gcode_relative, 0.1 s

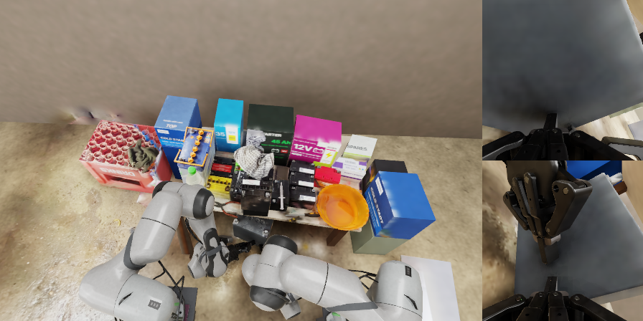R 327 -32 76, 89 40 -24, 38 -32 87, 0. L 345 12 79, 52 -79 -33, -31 -54 78, 0. Camera -87 36 1490, 55 4 -83, 6 -100 -1

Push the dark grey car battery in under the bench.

T1 G91 G1 X2.3 Y-1.5 Z0.8 A0.0 B-0.2 C0.1 S0.0
T2 G91 G1 X1.6 Y-1.7 Z0.2 A-0.1 B-0.2 C0.0 S0.0
